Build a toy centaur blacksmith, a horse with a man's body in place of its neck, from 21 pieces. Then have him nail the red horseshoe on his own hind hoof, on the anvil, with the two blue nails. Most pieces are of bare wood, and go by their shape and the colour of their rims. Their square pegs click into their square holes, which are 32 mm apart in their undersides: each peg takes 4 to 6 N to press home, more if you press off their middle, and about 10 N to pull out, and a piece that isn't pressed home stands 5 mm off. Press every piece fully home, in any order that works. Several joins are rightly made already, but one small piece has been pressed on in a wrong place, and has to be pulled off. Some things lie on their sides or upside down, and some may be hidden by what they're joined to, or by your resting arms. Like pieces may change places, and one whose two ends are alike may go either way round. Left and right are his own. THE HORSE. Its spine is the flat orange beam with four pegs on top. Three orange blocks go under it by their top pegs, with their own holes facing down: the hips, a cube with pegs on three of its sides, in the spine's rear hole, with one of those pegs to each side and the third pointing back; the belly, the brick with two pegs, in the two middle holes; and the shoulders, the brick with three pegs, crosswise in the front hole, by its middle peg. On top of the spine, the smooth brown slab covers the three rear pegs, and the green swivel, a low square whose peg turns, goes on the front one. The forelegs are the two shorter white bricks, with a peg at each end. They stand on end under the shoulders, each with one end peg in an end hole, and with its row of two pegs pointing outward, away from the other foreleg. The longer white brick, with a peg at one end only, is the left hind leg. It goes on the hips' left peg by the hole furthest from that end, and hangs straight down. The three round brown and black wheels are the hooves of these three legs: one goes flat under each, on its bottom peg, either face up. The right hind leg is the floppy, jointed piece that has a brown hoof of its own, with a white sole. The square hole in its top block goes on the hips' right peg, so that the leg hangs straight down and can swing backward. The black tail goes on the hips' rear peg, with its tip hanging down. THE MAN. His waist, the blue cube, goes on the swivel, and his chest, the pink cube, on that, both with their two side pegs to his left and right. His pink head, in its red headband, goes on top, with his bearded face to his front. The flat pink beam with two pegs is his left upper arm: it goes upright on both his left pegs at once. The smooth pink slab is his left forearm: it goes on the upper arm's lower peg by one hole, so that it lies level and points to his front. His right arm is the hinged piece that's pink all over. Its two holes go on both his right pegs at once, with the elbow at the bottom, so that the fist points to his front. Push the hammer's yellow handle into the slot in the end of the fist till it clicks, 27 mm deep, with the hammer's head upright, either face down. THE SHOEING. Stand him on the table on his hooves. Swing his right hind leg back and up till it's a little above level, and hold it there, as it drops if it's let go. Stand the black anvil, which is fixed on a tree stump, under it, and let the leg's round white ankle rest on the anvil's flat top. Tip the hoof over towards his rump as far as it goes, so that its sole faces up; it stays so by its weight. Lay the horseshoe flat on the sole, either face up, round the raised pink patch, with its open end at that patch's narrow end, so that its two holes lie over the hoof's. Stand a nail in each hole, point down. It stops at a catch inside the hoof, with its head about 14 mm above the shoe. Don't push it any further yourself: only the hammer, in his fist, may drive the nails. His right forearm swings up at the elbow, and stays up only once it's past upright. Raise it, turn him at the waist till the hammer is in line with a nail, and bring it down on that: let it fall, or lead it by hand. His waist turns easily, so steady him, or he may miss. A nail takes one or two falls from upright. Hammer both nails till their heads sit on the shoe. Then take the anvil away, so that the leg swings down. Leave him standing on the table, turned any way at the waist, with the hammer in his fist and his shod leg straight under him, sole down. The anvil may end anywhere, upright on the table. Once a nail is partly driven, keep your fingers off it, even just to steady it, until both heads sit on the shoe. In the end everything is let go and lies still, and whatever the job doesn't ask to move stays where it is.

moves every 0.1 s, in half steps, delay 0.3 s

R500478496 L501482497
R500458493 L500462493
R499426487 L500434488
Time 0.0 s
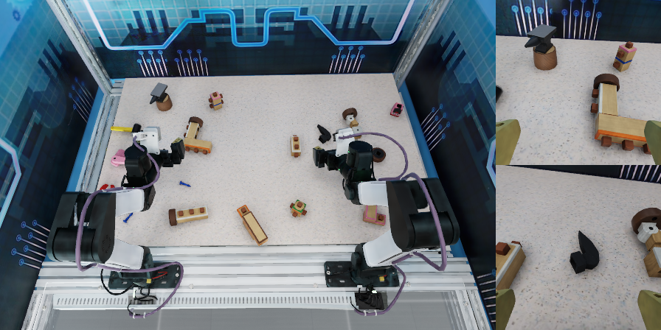C561 R565714391487544589599497516094 L430704391508530595600493494093

R497402488 L500406488
R494394483498502501500 L504398488500500500500
R488402474491504501500 L510406482494500502500
R482420461481504500500 L512426471485500503500
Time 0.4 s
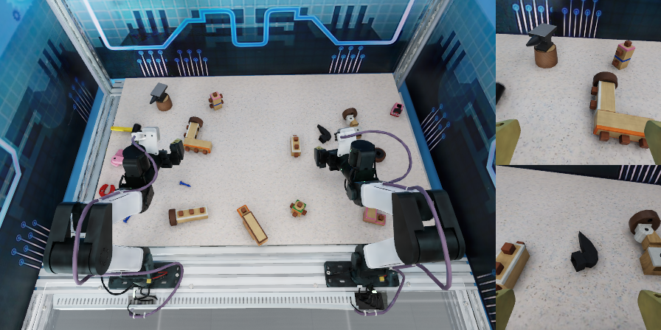C561 R566709389487545588599497516094 L430700389508531595600493494093

R480432451474506500500 L516442461478498502500
R484436441471510499500 L516450454473498506500
R485434436471512499500 L515448450472496504500
R486430430470514498500 L514446444470496505500
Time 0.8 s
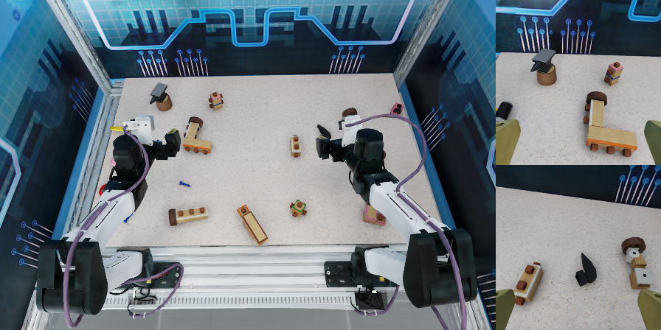C561 R563692386486544589599498517094 L432685386508531595600493494093

R490426428468514499500 L513444439470494505500
R492424424468516499500 L513444435468494506500
R494424421467516497500 L512444430468494509500
R495424415467516497500 L510442427468492509500
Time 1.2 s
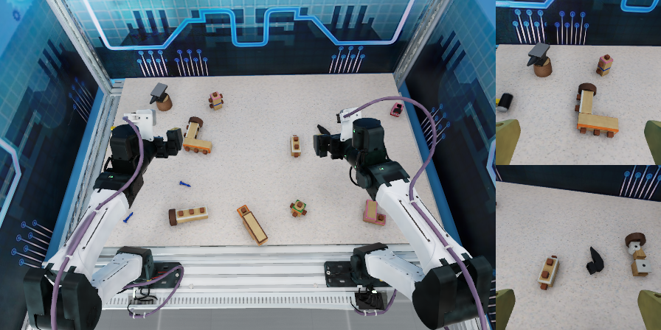C561 R558679379487554583599499516094 L436676380509542590600494493093

R498428416466518496500 L506442425468492509500
R499436417465518494500 L505444423465490508500
R502442418464520492500 L504452424462490510500
R507446422467520490500 L504454424460490511500
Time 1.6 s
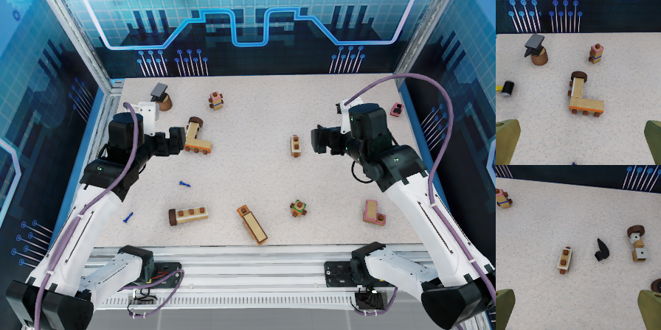C561 R553663369487562577599502514094 L441665372508553584600496492093

R512452426470520491500 L499456420461490513500
R518464436474518488500 L494460423465490513500
R521472444476516489500 L490466425467490512500
R526488459484514489500 L483480440473490513500
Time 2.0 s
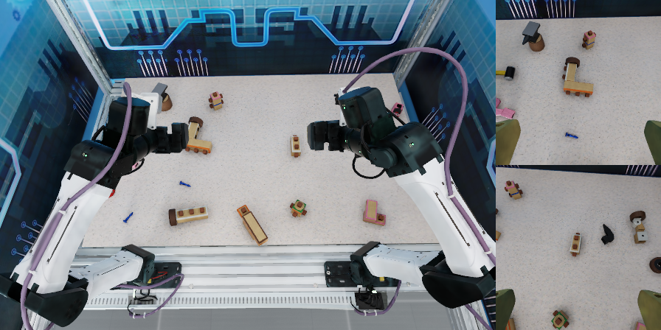C561 R548650360489571569599504511094 L446654364507565576600498492093

R527498471489512490500 L481490453479490511500
R525504479494510490500 L480496461483492511500
R517498486497506492500 L482492469488492508500
R513494491500506496500 L485484474492494505500
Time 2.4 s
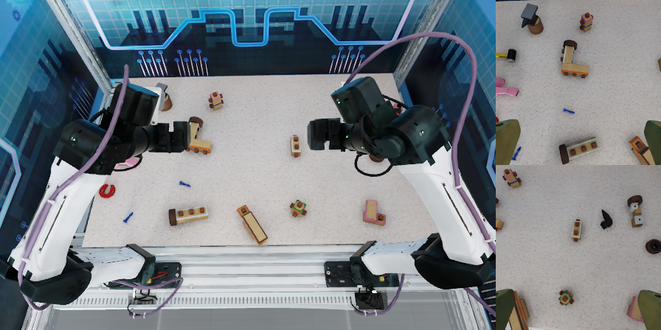C561 R548645354493578562600504507094 L449647356505574567600500493093

R511492495502506496500 L487486480496494505500
R511492495502504496500 L488490484498496504500
R509492496502504496500 L485494488499496506500
R509492496502504496500 L486492490
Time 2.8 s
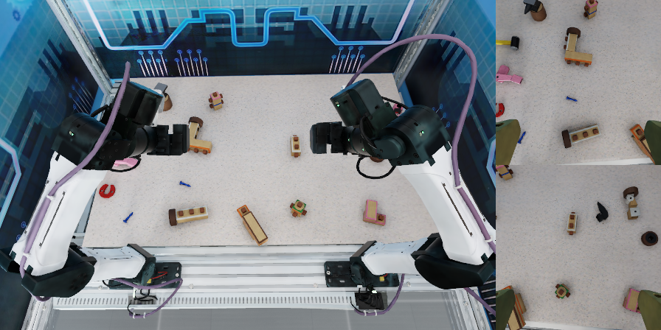C561 R549647352495580560600502505094 L448647353502579562600501495093

R509492496502504496500 L487492491
R509492496502504496500 L488490493
R509492496502504496500 L488490493
R509492496 L488490493
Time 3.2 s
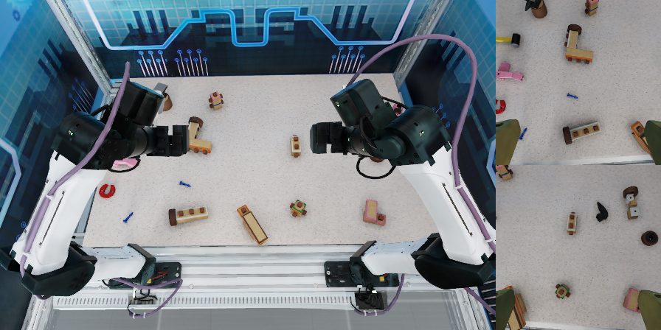C561 R549647352495580560600502505094 L448647352501579561600502495093

R508494497 L488490493
R506498498 L488490493
L488490493
L488490493
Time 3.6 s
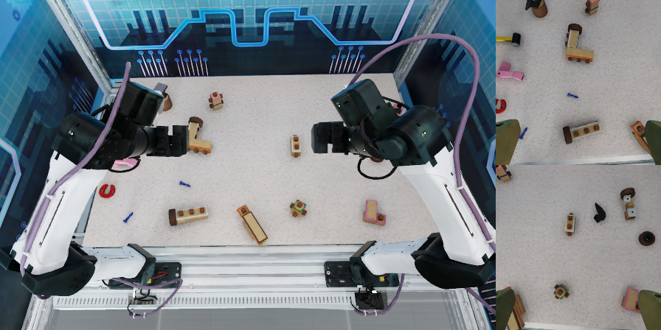C561 R550646352497579561600501504094 L448647352501580561600502495093

L491492494
L495494496
L496498498
hold
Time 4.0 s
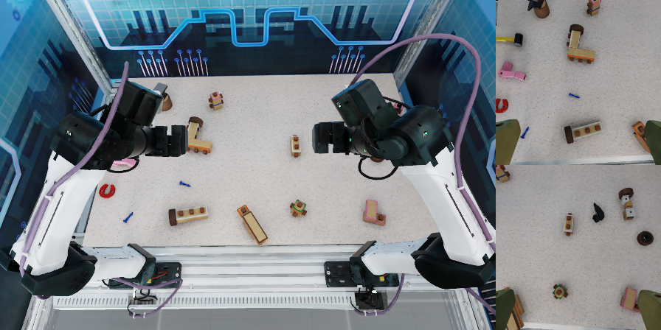C561 R550645351497579561600501503094 L447646351500579561600503496093

hold
hold
hold
L500500500
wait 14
L512510500501508497482
L522518500503516493482
L536530501503526491491
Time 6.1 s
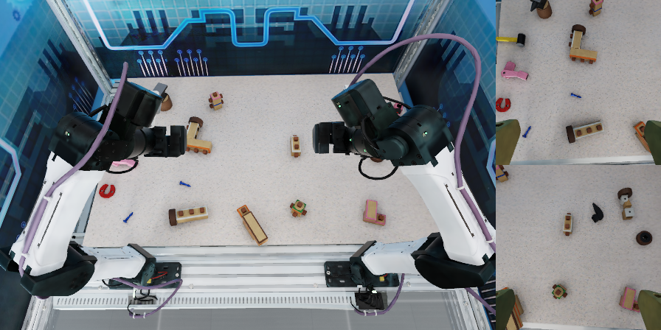C561 R551645351498579561600501503094 L447646351499579561600504497093

L552530503509536485500
L568530506513544480500
L581532508515550476500
L589532509516556473500
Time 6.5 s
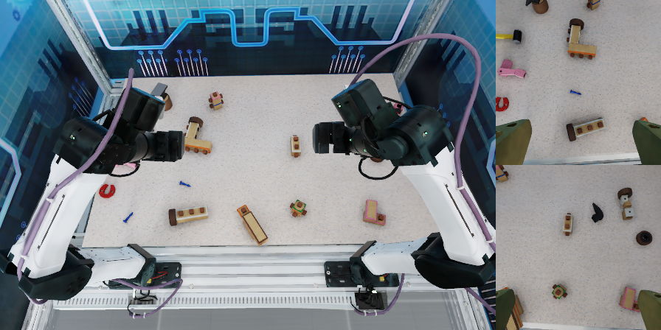C561 R551645351498579561600501503094 L448650350501580560600504492076

L595530511518558472500
L597528511519560471500
L597524511521560470500
L596522510523562469500
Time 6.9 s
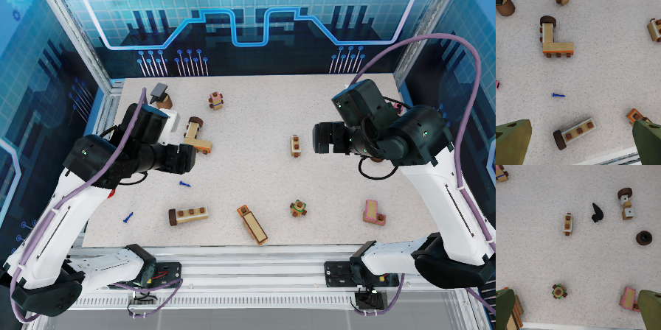C561 R551645351498579561600501503094 L455659349518579559596498474076

L595520508524562468500
L594518506524562468500
L591514506523562466500
L590512507525560465500
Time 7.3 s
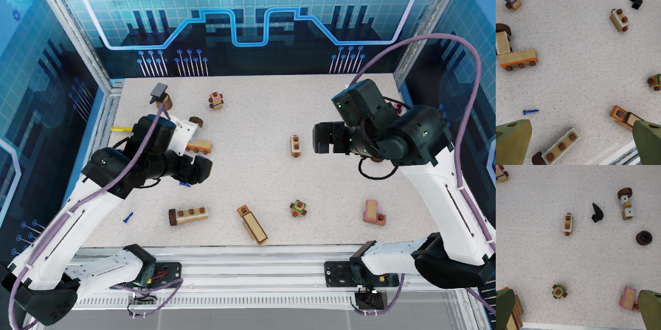C561 R551645351498579561600501503094 L467669349538575553587491451076

L589516505523560466500
L590522504524562468500
L588524503523562469500
L587522502523562466500
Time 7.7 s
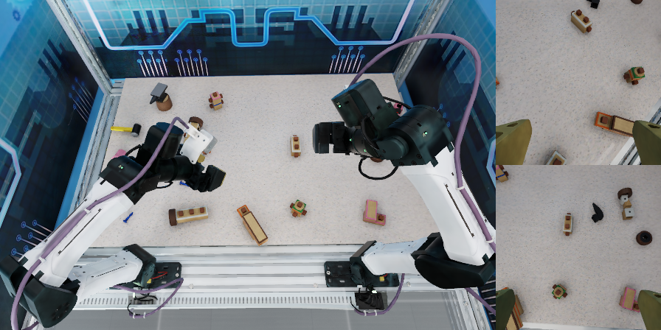C561 R551645351498579561600501503094 L477676348558568544570485431076

L583520499523562466500
L581520496523562466500
L579520494523562466500
L577522491522562464500
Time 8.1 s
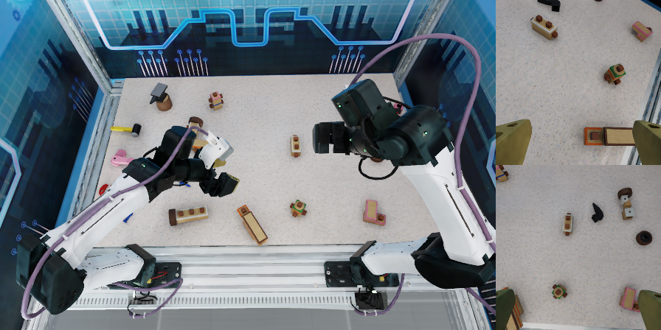C561 R551645351498579561600501503094 L488685348573561529550482415076

L574524486522562464500
L572526482522562464500
L571526478522564464500
L572524475522566464500
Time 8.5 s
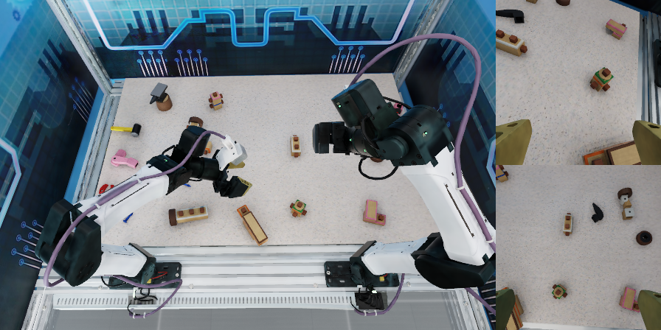C561 R551645351498579561600501503094 L499693349584553513527481405076

L571514478523564462500
L572504482523564459500
L569506482523564459500
L565512480521564458500
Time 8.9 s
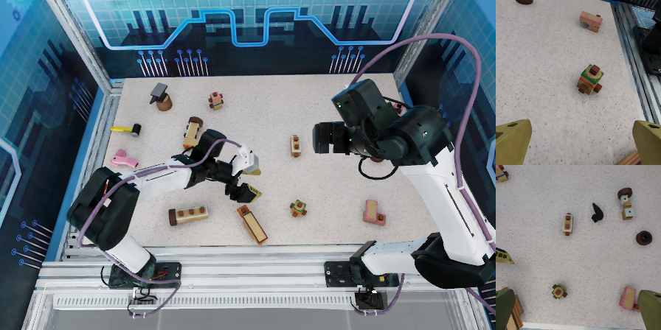C561 R551645351498579561600501503094 L508705348588547493501482402076

L560520476517562460500
L538508473510548467500
L527512468503540475500
L518512465499534479500
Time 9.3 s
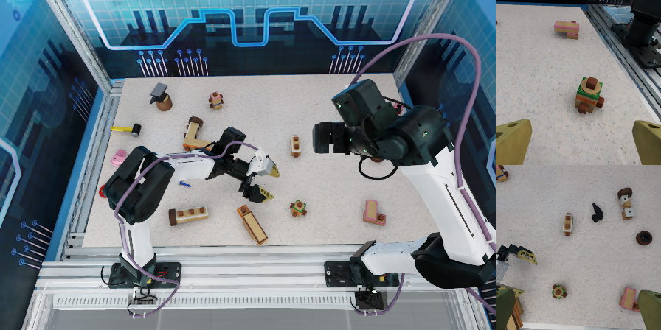C561 R551645351498579561600501503094 L519711348589537473474492404076

L522518467497532481500
L517522468495528484500
L508512471491524487500
L504508473492518488500
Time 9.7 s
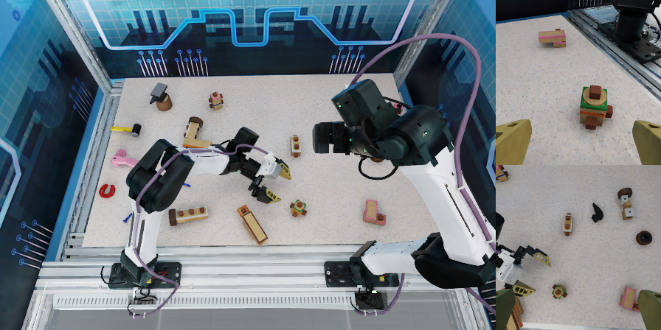C561 R551645351498579561600501503094 L526714347587532462459502409076

L502504473491514489500
L502508473489512490500
L502512473489512490500
L503514475489510490500
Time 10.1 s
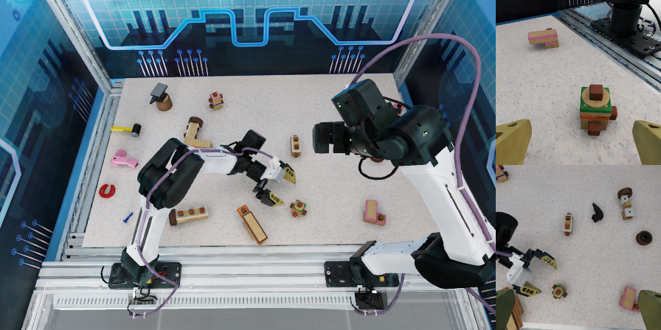C561 R551645351498579561600501503094 L528718346585531457453504412076

L503512475489510490500
L499510477489510490500
L495510477488508493500
L491508479488508493500
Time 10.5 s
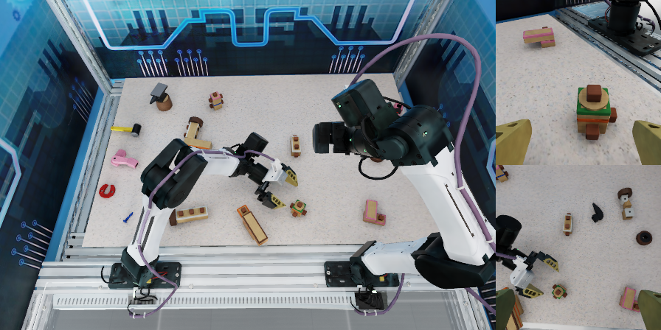C561 R551645351498579561600501503094 L530720344584531455452504412076

L490506478488508493500
L490506478488508493500
L488508477490510495500
L488508477490510495500
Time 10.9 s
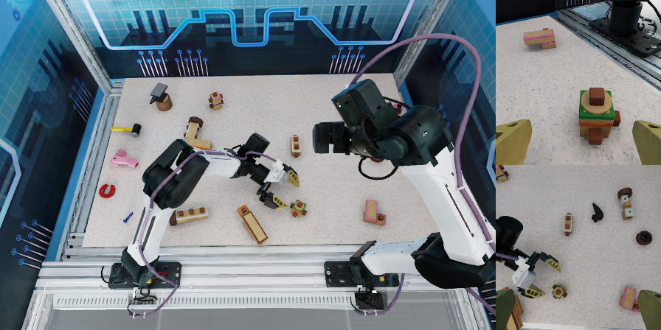C561 R551645351498579561600501503094 L531720344584530456452505412076

L489506476488510496500
L489506476488510496500
L488508477488510496500
L488506477488510496500
L488506477488510496500
L488508477488510496500
L488508477488510496500
L488506477488510496500
L488506477488510496500
L488508477488510496500
L488506477488510496500
L488506477488510496500
L488506477488510496500
L488506477488510496500
L488508477488510496500
L489506479488508496500
L491504482491506497500
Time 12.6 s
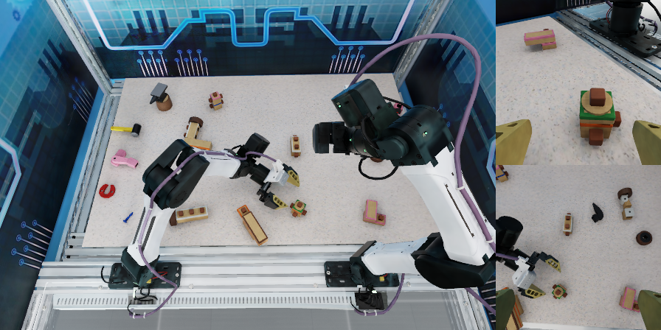C561 R551645351498579561600501503094 L531720344584530456452505412076

L492502484491506497500
L491502487492506498500
L491502487493506497500
L491502487493504497500
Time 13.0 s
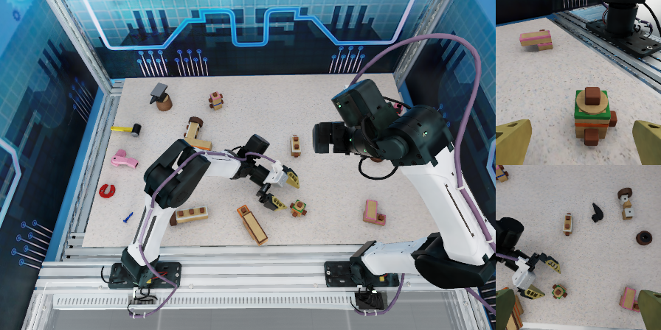C561 R551645351498579561600501503094 L530721343584528454451504413076

L492500488493504497500
L491502487492504498500
L492500488492504498500
L492500488492504498500
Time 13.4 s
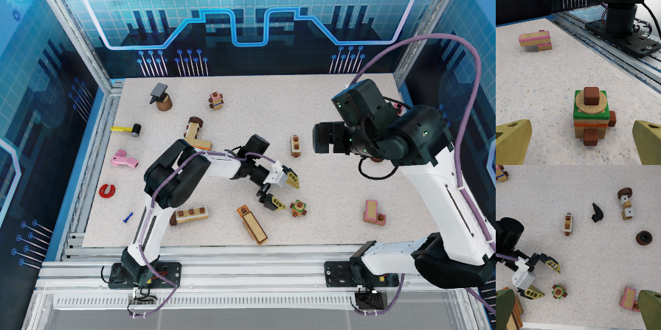C561 R551645351498579561600501503094 L530721343584528453450504413076

L503502479492506498500
L513504473492506498500
L513504475493506497500
L516504478495504496500
L514504484495502496500
L515506486
L511506488
L510508489
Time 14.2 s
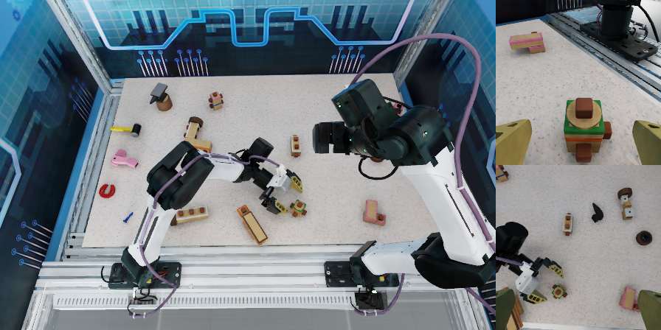C561 R551645351498579561600501503094 L533721340583528451448503414076

L510508489
L511510488
L511512488
L509512492
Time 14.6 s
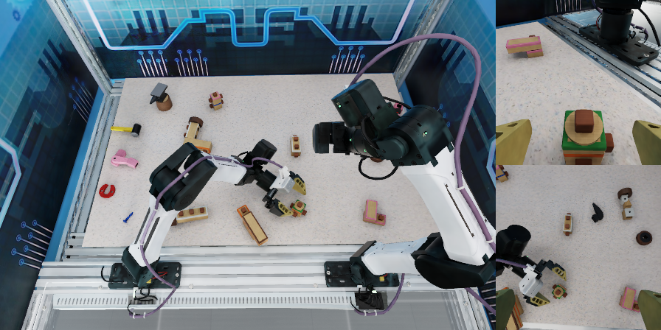C561 R551645351498579561600501503094 L535721338583526450448502415076

L505510497
L500508500
L500508500
L497510499
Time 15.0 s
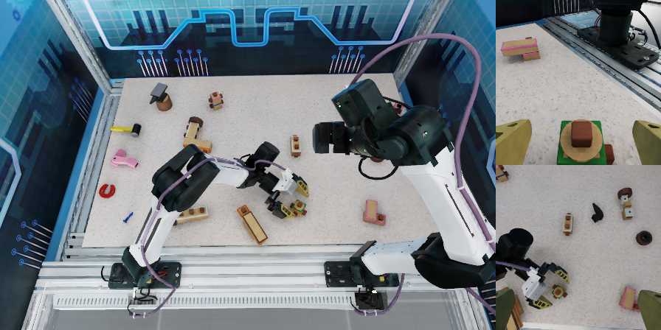C561 R551645351498579561600501503094 L537721336582526449447502415076

L497510499
L497510499
L497508499
L498508501
L497508499
L498508501
L498508501
L498508501
L497508499
L498508501
L498508501
L500508500
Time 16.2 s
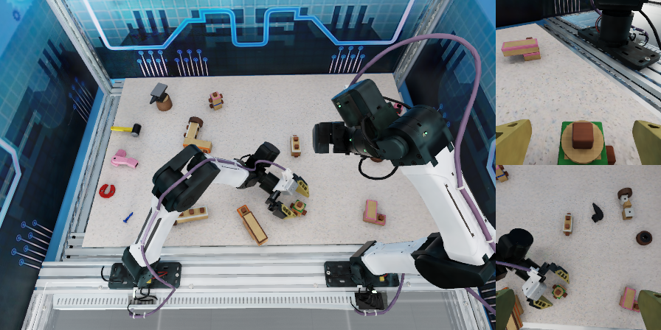C561 R551645351498579561600501503094 L537721336582526450447502415076

L500506500
L498506501
L498506501
L499506498
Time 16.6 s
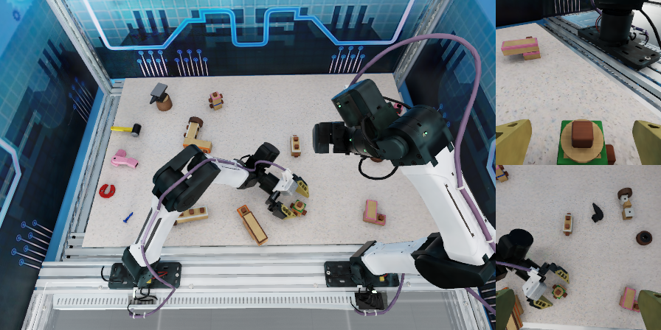C561 R551645351498579561600501503094 L537722336583526450448502415076

L499506498
L497506499
L499506498
L497506499
L497506499
L497506499500500500460
L497506499500500500460
L497506499500500500462
L499506498500500500481
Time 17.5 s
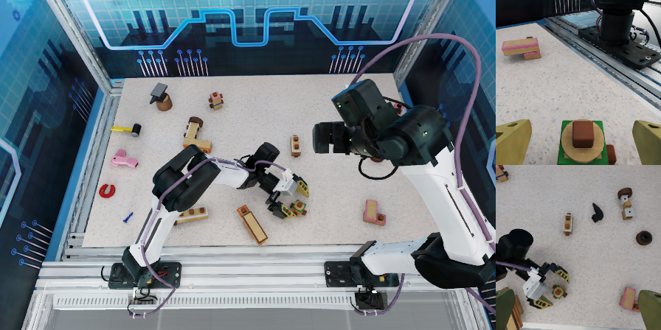C561 R551645351498579561600501503094 L537722336583525450448502415066

L499506498500500500487
L497506499500500500488
L497506499500500500488
L499506498
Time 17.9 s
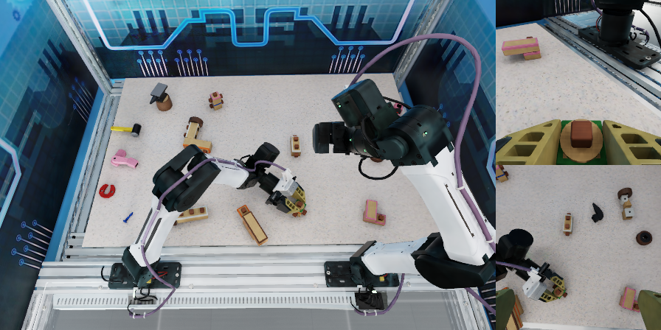C561 R551645351498579561600501503094 L537722336583525450448502415031

L499506498
L499506498
L497506499
L497506499
L499504498
L497504499
L497506499
L497506499
L497506499
L497506499
L497506499
L499504498
L499506498
L499476498
L497446499
L493418504490498506490
L488390508483494511490
L486388516474492515490
L486396523468490516490
